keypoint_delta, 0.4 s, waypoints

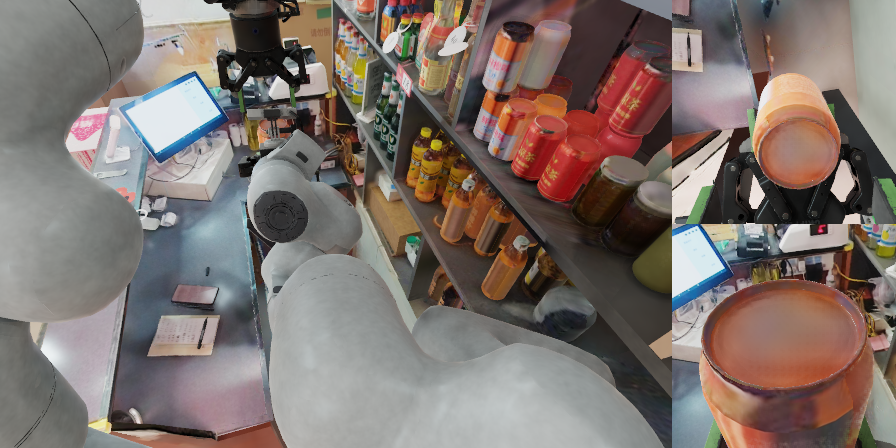R -124 470 624, -16 40 90, 99 2 17, 64. L -125 356 623, 2 100 0, 99 -2 14, 87. Camera 1144, 0 74 67, 100 0 0

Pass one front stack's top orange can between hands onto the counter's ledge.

R503495500520498505483494498 L507507502500501505493498496
